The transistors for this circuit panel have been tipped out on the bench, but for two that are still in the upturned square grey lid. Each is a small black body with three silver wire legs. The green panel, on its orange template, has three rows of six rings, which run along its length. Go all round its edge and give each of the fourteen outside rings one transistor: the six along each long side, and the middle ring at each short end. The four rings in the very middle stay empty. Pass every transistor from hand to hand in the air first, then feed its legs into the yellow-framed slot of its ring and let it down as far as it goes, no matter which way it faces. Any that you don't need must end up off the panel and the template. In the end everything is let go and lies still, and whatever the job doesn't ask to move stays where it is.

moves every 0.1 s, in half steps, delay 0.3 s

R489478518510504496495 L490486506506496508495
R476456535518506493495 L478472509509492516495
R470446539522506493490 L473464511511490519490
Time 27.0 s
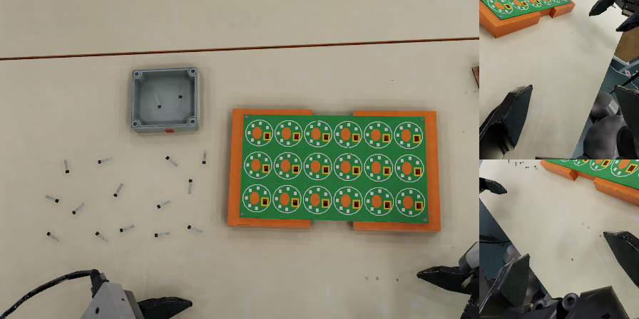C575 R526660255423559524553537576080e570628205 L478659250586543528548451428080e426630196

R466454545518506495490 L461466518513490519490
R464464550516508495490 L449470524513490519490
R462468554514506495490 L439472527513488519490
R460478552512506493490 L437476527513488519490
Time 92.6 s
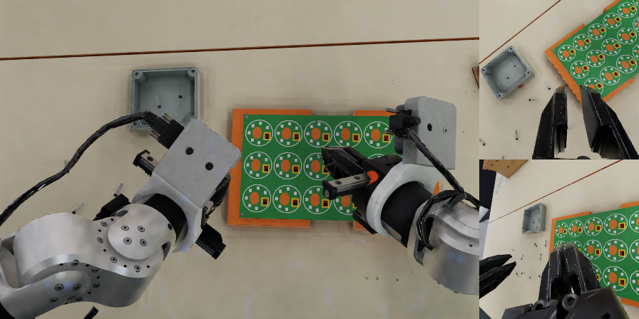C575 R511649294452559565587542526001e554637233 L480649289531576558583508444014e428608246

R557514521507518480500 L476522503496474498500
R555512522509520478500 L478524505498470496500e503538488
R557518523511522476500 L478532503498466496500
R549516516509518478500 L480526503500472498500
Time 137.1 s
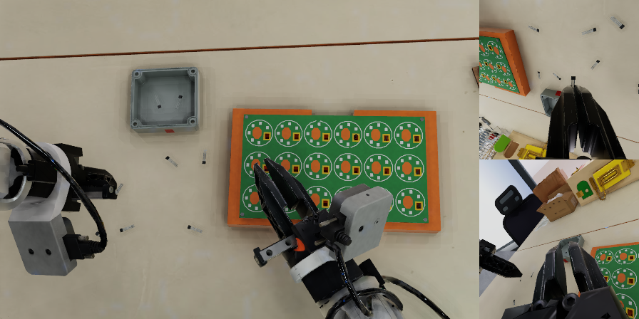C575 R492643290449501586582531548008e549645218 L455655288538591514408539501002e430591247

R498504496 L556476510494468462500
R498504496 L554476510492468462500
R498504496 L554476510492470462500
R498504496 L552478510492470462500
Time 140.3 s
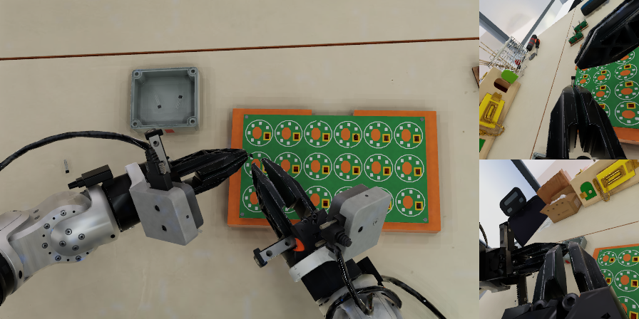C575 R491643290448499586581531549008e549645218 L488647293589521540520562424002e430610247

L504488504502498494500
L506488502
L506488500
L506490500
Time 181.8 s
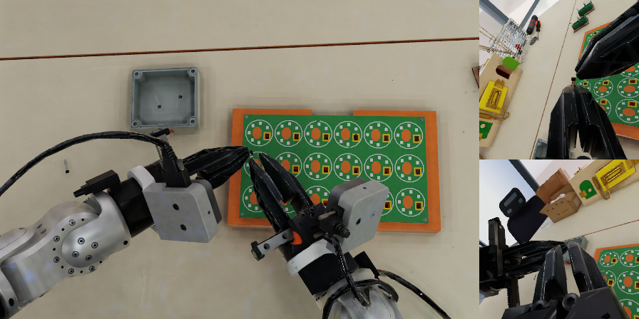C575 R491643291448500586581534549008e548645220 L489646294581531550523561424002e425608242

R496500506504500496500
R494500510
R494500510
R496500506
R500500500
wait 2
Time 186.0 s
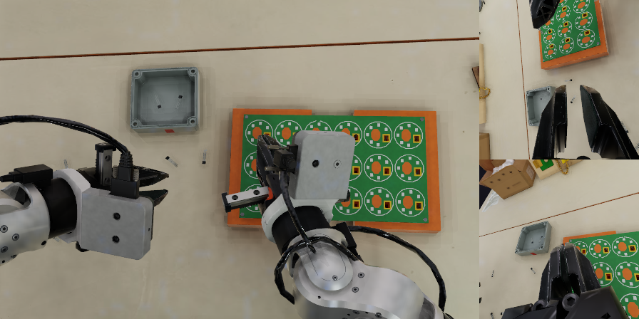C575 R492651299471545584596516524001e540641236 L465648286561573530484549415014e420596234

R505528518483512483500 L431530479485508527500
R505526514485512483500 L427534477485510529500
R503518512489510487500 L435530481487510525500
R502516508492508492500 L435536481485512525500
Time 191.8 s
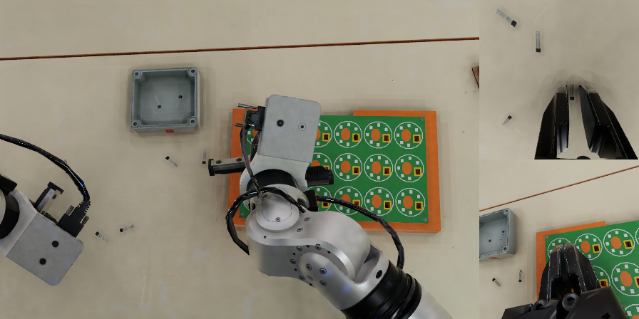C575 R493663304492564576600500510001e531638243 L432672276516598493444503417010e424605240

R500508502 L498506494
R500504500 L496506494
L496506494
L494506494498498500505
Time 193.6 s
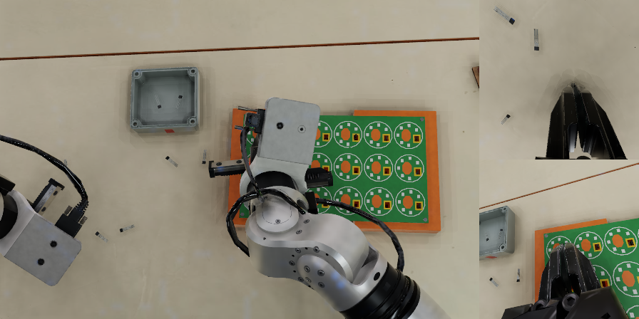C575 R493665304492564576600501510001e531638242 L431672276516598493445503417002e423605240

R502508502 L522468505522540493500
R502504502 L524468505522540495500
R504502502500500498509 L528470505524540495500
R502502502500500498509 L532470507524540495500
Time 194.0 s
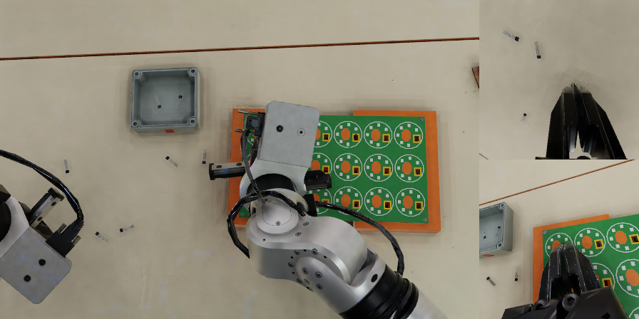C575 R493667304491564576599501510001e531638242 L434667276519598500428514432002e422601237

R502502502500500498506 L536470508524540497500
L538470510524538499500
R504474498502490506500 L540472510526538499500
R504448494501482514500 L544472512526538499500
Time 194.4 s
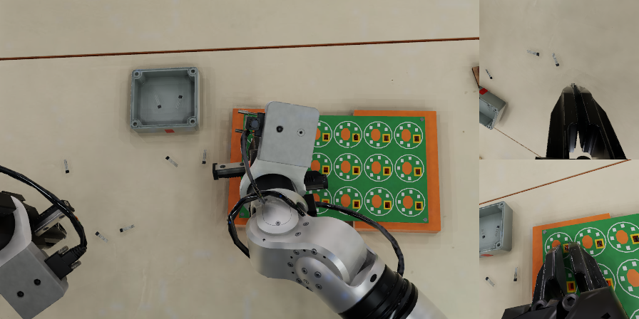C575 R493667304492564576599501510009e532638242 L439662277523597509415525454002e421599235

R503436484499472526500 L546472512528538501500
R503442480495468530500 L548472512528538501500
R501448476491466530500 L547474514530536503500
R501450476487466529500 L547474516530536503500
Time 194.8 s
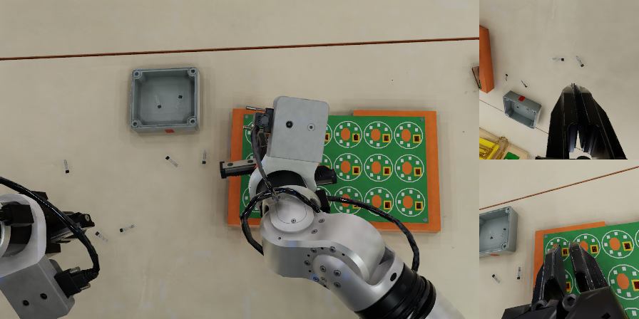C575 R494662304484563576599505516009e535638242 L446659278527595516408530475002e420597234

R501454474483468529500 L549474516530534503500
R503454476483468529500 L549474516530534505500
R501456474479468527500 L553476514530536505500
R505460474477470525500 L553476514532536505500
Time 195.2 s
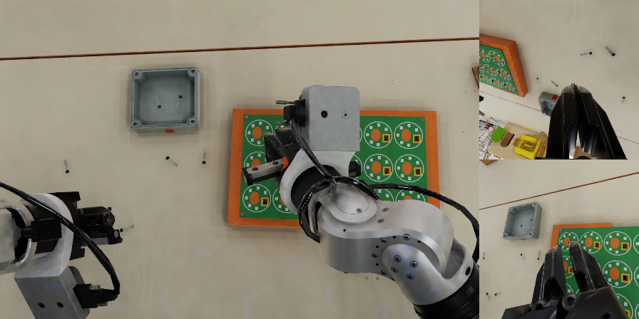C575 R495653299457563565590525536009e544635243 L455654280531592526405531504002e420596234

R503464474475468523500 L553478514532534507500
R505468474473468521500 L553478516532534507500
R503470474471468517500 L553478516534534508500
R503474472471468515500 L549478516534532510500e507516516
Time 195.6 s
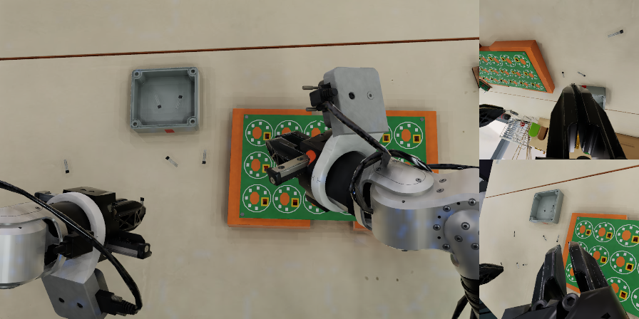C575 R495646295437562546577542548009e549629246 L464651281534588533408525529002e421597235

R499480474473468515500 L559476519530526507500e515520529
R499488480477472513500 L563476521524520507500
R502494490484482509500 L545478516516512505500
R504498496490490508500 L535484514510504502500
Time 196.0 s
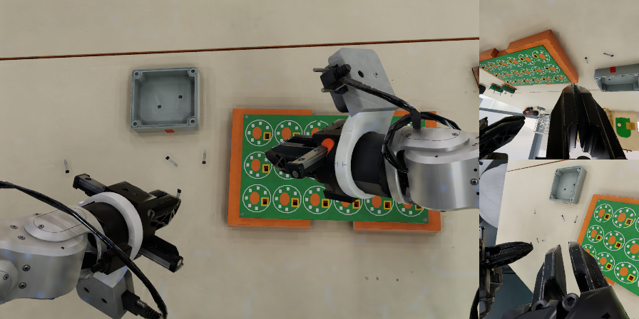C575 R494641290424561522561557555009e551622250 L475649283538583541415514550002e423599239

R502498500494492510500e512476503 L532486511
R500494504498494510500e512478503 L536486512
R500494506498496510500 L526488511
R496492502497496512500 L520492509
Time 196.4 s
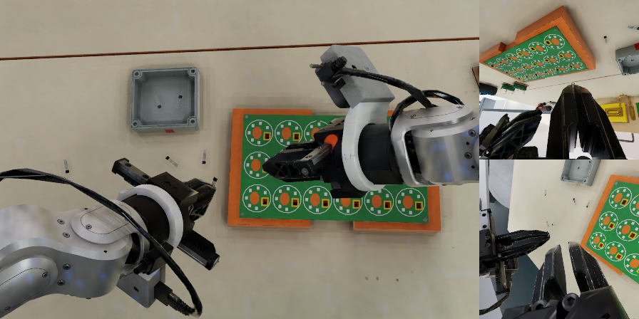C575 R494641287419558508552565555009e551618252 L483646285539581543418509557002e427601244

R502490508500500506500 L512494505
R502490508502502506500 L512494505
R502490508502502506500 L514494505
R500490508500500508500 L518494507
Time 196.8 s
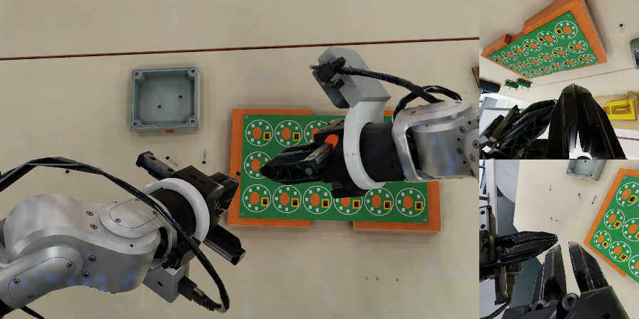C575 R493642287416555504547568556009e551616252 L487645286539581544418509557002e429601248

R502492506500498506500 L516494507
R502492508 L514492507
R502488508 L508492504
R502488508 L504494504
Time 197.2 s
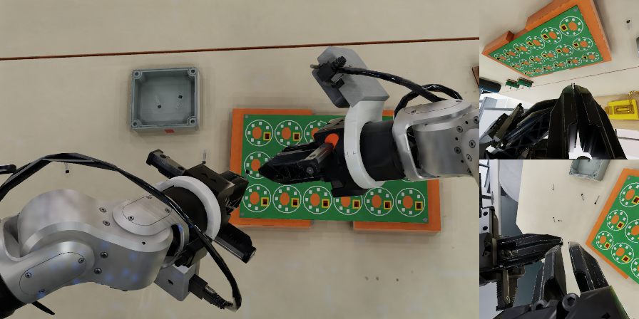C575 R493642287415553503545570556009e551616252 L489645287539581544418508556002e431601249

R502486508 L502496504
R502486508 L502496504
R502486508 L502494502
R502486508 L504494502
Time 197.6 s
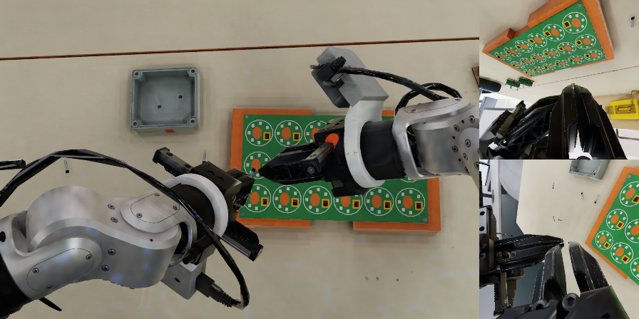C575 R493642287415553502545570556009e551616253 L490645287538581544418508556002e432602250

R502486508 L504494502
R502486508 L502494502
R502488508 L502494502
R502492504 L502494502
R500496502 L502494502
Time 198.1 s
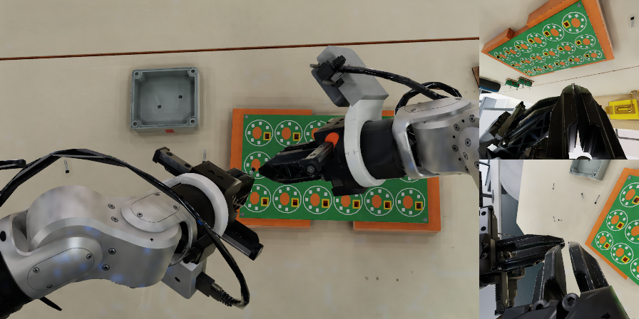C575 R493642287415552503545569557009e551615253 L490645287538581544418508556002e432602250

L502494502
L502494504
L502494504
R496500500498500504500 L504492504
R490502500 L504490504
R486506499 L506490504
R486508499 L502496502
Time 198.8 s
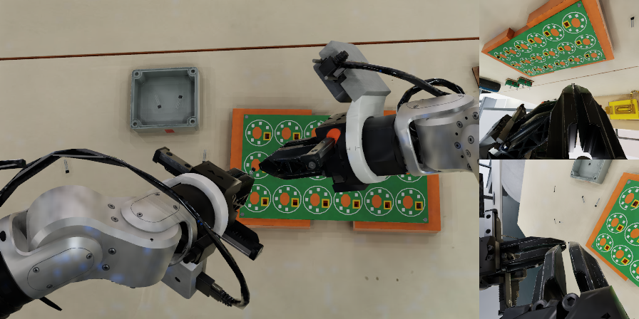C575 R493641288414552503544570556009e551615253 L490645287538581544418508556002e432602250

R488510499 L500500500
R494508500
R500506500
R502506500 L500496502
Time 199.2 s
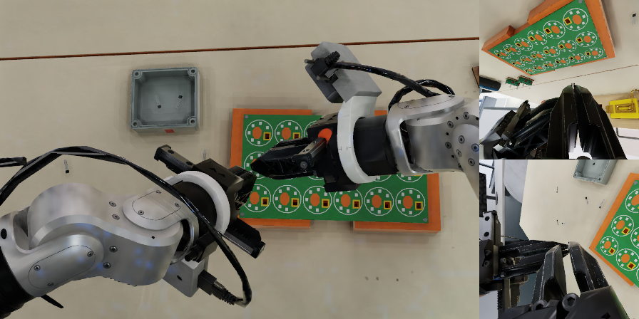C575 R491641288414551503543570556009e550616253 L491644287539581544418509556002e432601250

R500506498 L500496502
R502506498
R502506498
R500504498
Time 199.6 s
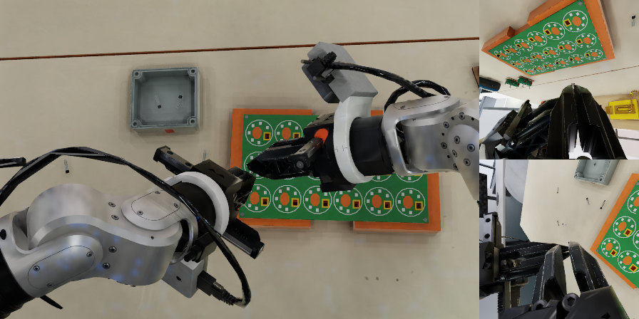C575 R490642288414550503543571556009e549616253 L490645287539581544417509556002e432601250

R500504498
R500504498
R500504498
R500504498
R500504498
R500504498
R500504498
R500504498
R500506498
R500508498
R500506498
R500502500
hold
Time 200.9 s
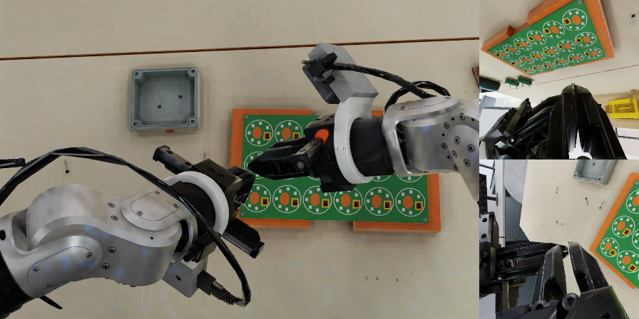C575 R491642288414550503543571556009e549616253 L490644287538581545417509556002e432601250

hold
hold
hold
R498498500
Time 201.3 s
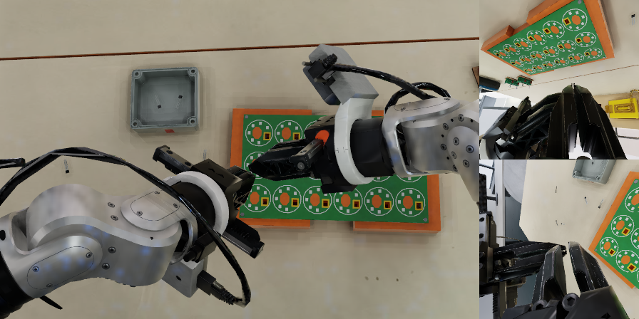C575 R491643288414550503543571556009e549616253 L490644287538581545417509556002e432601250

R498496500
R498498500
hold
R500498498500498500495
R500498498500500500495
R500500500500500500495
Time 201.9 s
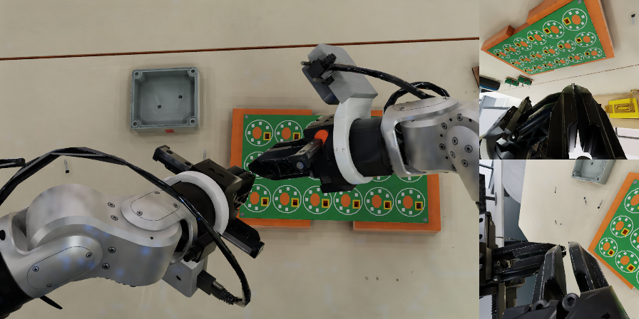C575 R490643288414551503544570556009e549616253 L490644287539581545417508556002e432601250

hold
hold
hold
hold
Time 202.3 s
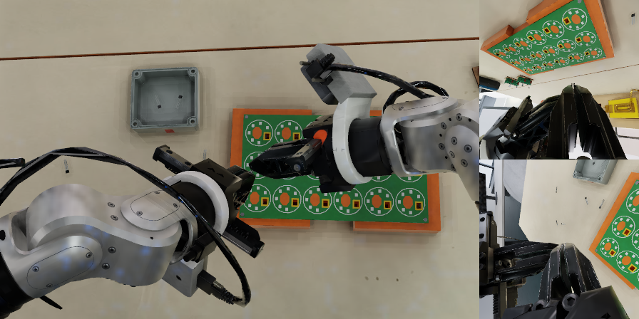C575 R490642288414551503543570556001e549616253 L490644287538581545417508556002e432601250

R502500500500500498505
hold
hold
hold
L500500500500500500514
L500500500500500500513
L500500500500500500508
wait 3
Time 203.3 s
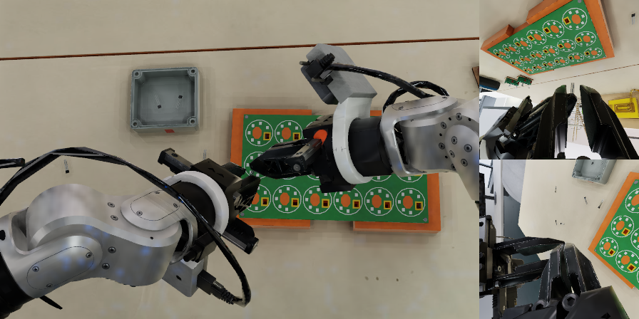C575 R490643288414551503544570556001e549616253 L490644287539581545417508556013e432601250

R506498500514492499500 L490496494495508514500
R514496501526484495500 L480492489491516526500
R512500505536476492500 L465502482482520535500
R508506504538474492500 L453516478478522537500
R504516508538474492500 L443524477478522535500
R504522510540474492500 L435530479478524535500
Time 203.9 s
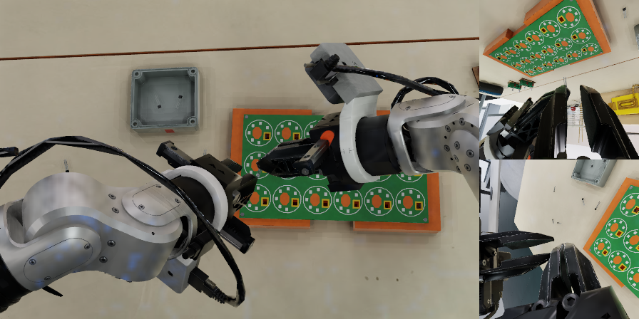C575 R493642288415553503541562567001e551615253 L488642287532585541422500562014e434598251

R499530512538474490500 L427536485480524535500
R497532514540472492500 L423540487480524535500
R495538514538472492500 L422544489480524533500
R495542514538472492500 L422548491480524533500
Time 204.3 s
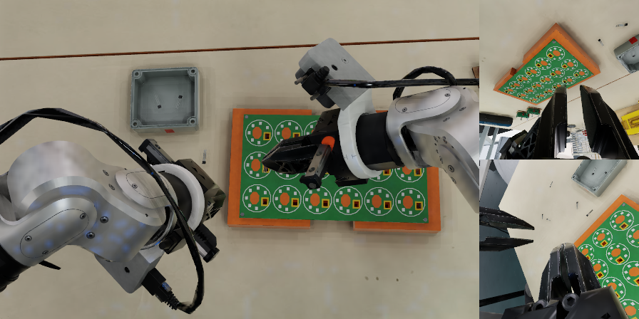C575 R493646290418557502532542585001e551614253 L479646283520595525433494574014e435595252

R497546512537474490500 L424550495483526531500
R498546510535474490500 L428554493481526531500e508484502
R498532506522482493500 L450540496487518523500e510478504
R500526502516486495500 L458542494485516519500
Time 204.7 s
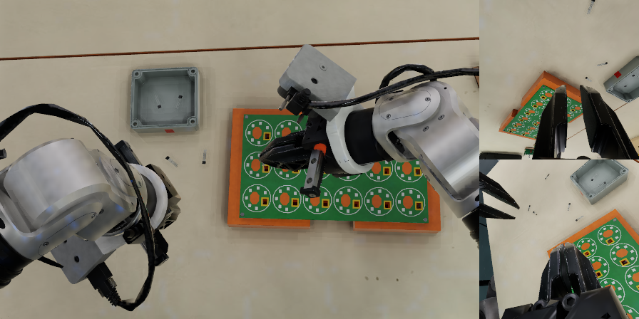C575 R493652292420560502520523595001e550616253 L468652281508599513444494583014e435596252

R500522500514488497500 L462546490483514517500
R498522500514488497500 L462542496485514519500
R498516500508492498500 L468530497489508516500
R500516498506494498500 L472528497489508514500
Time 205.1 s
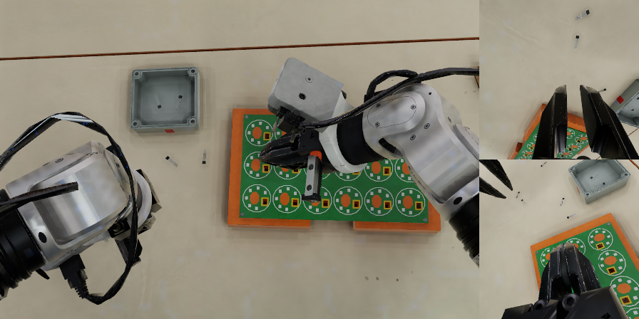C575 R493657293423563503509507599001e548618253 L460660280496600503458496590014e438593253

R500518498 L476524499489508512500
R500516498502496500500 L478524499491508512500
R498514498 L478520499493504512500
R500510496 L482518501496502508500
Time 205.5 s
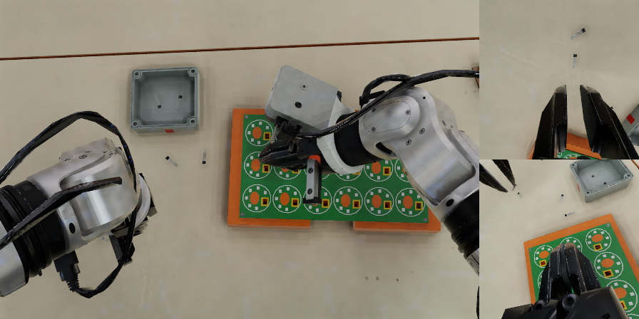C575 R493660294423564503505502600001e547619253 L458664279490599497464500593014e442592255

R500508496 L482518501498502506500
R500506496 L482518501498500506500e518496507
R500506496 L484518499498500506500e522494507
R500506496 L486512499
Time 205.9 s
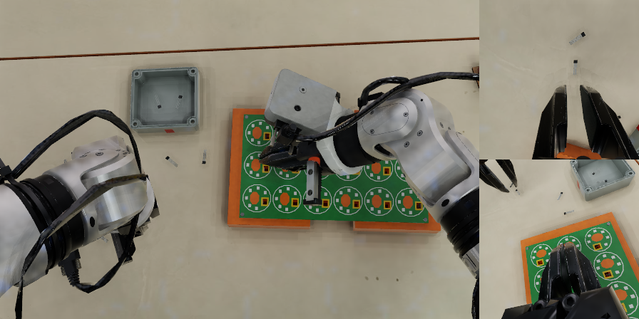C575 R492661294423564503505501600001e546619253 L457667279487599494467501594014e445592257

R498506496 L484506499
R498506496 L486502501
R500506496 L486502501
R500504496 L486502501
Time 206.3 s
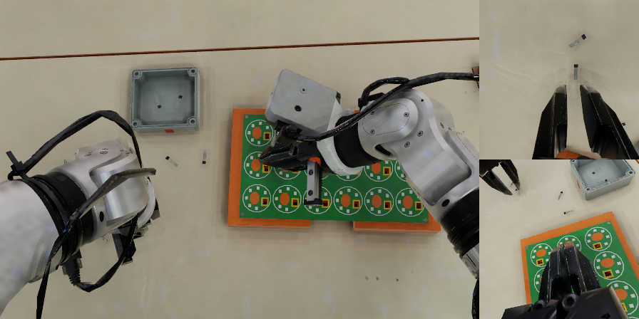C575 R493661294423564503505501600001e546619253 L456669279487599493468503595014e447592258

R498504496 L488500501
R498506496 L488500501
R500506496 L486502501
R500504496 L486502501
R498504496 L486500501
R498504496 L486500501
R498504496 L486502501
R498504496 L486502501
R500508496 L482504501
R500512494500498500500 L476508503
R500514494 L474512503
R498512494 L474510503502500506500
R498510498 L478508501502500506500e512494503
R500512500 L482508501500500506500e516492505
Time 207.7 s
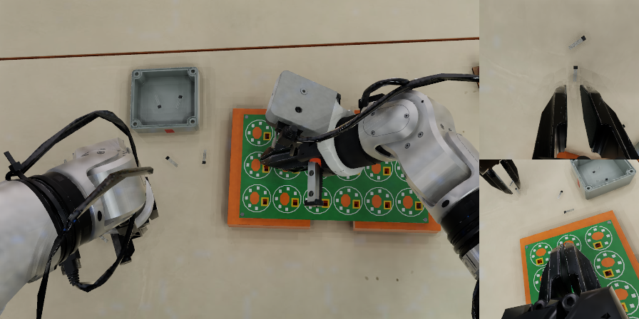C575 R493661293423564503504501600001e546620253 L456670279487599493467502594014e447592258

R500510498 L484512497
R500506498 L482514499500496504500
R500506496 L484510499500496506500
R500506496 L484506499500498506500
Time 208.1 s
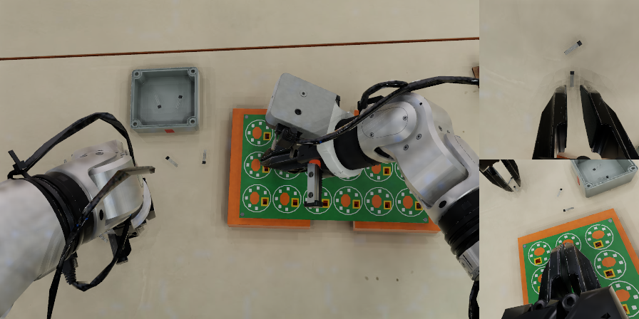C575 R493663294423564503504501600001e545620253 L455671280487599494469502595014e448592258

R498504496 L484504501500498506500
R498504496 L482502499500498506500
R498506496 L482502501500498506500
R498506496 L484502499
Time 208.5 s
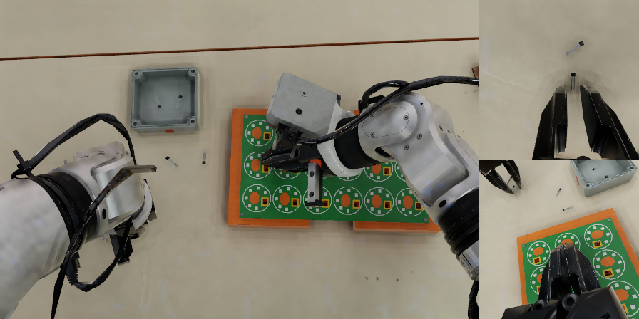C575 R493663294423564503504501600001e545620253 L455672279487599493468502595014e448592258

R498504496 L484502499
R498504496 L484502499
R498504496 L484502499
R498504496 L484502499
R498504496 L484502499
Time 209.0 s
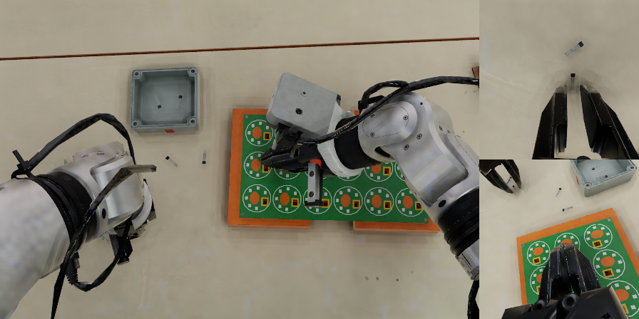C575 R493663294423564503505501600001e545620253 L455672279487599494468502595014e448592258

R498504496 L486502499
R500504496 L486502499
R500504496 L486502499
L490502500
L492502500
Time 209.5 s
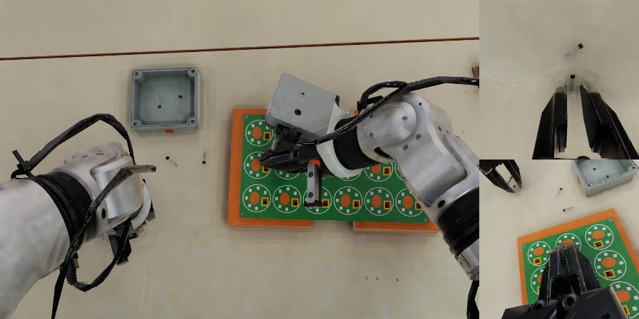C575 R493663294423564503504501600001e545620253 L454672279486599493468502595014e448592258

L492502500
L492502500
L494502500
L494502500
L494502500
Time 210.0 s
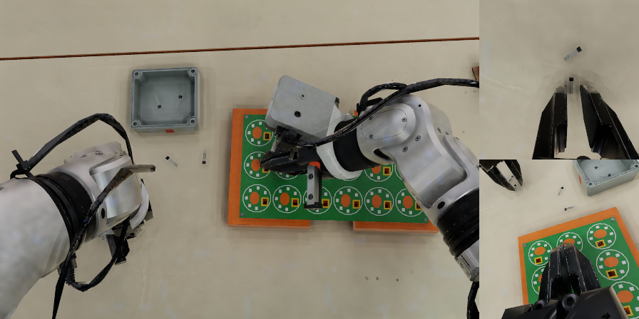C575 R493663293423564502504501600001e545621253 L454672279485599493468502595014e448592258

L494502500
L494502500
L494502498
L496502498
L496502498
L496502498
L496502498
L496502498
L496502498
L496502498
L496502498
hold
R502502502 L502498498
R502504502 L506494496
R502506502 L506498496
R498506500 L508502498
R498506500 L508500500
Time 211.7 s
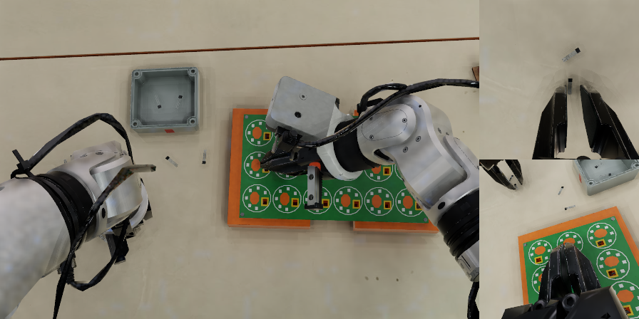C575 R493664293423564503504501600001e545621253 L453672279484599494468501595014e449592258

R496506500 L508500500
R496506498 L508500500
R496506498 L508500500
R496506498 L508500500
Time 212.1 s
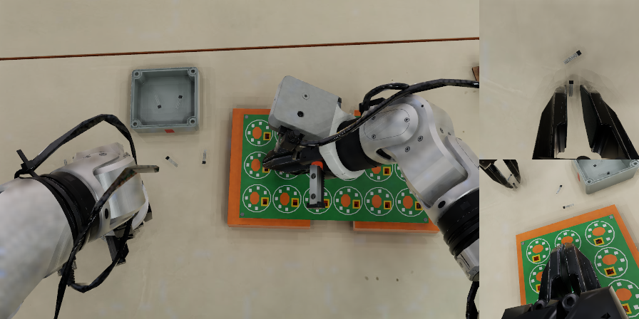C575 R493664293423564502504501600001e545621253 L453672279483598493467501595014e449592258

R496506498 L508500500
R496506498 L508500500
R496506498 L508500500
R498506498 L508500500
R498506498 L508500500
R498506498 L506500500
R498506498
R498506498
R498506498
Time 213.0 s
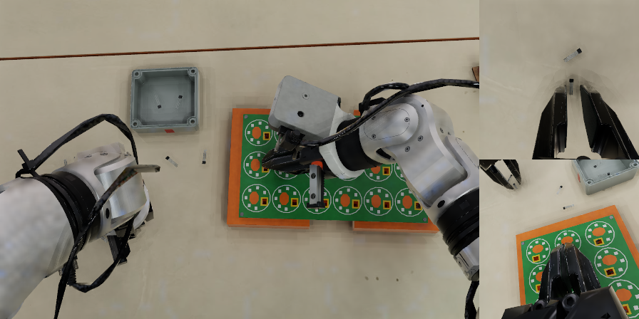C575 R493664294423563502503501600001e545621253 L454672279483598494467501595014e449592258

R498506498
R498498498 L502498500
R498492498 L504496500
R498486498 L506494498
R498482498 L504498500
R496478502502500500500 L500500502
R494480504 L498500504
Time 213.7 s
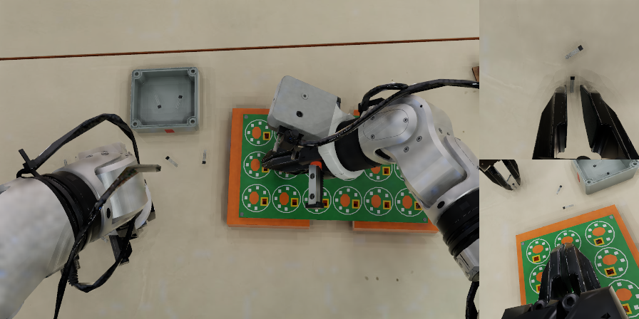C575 R493664293423564502504501600001e545621253 L455672279485599493468501595014e449592259

R494486504 L498500504
R496490504
R498492504
R498496504
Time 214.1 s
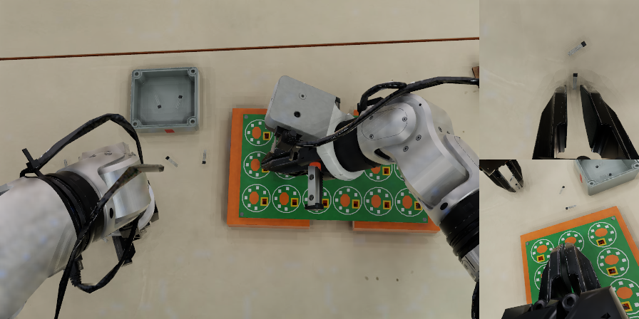C575 R493662293424565502504501600001e546620253 L455672279485599493468502595014e450592259

R498496504
R498494504
R498494504
R498494502
R498494502
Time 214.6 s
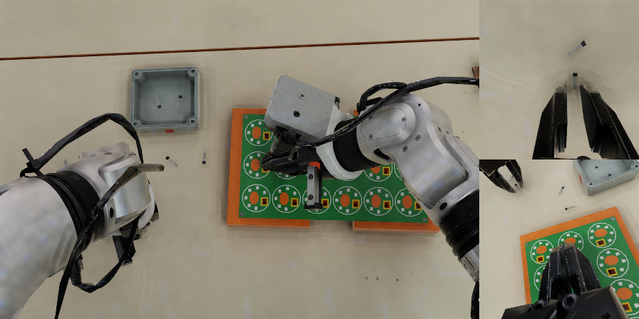C575 R493663293424565502504501600001e546620253 L455672279485599493468502595014e450592259

R498494502
R498494502
R498494502
R498494502
R498494502
R498494502
R498494502
R500496502
R500496502
R500496502
R500496502
R500496502
R500496502
R500496502
R498496502
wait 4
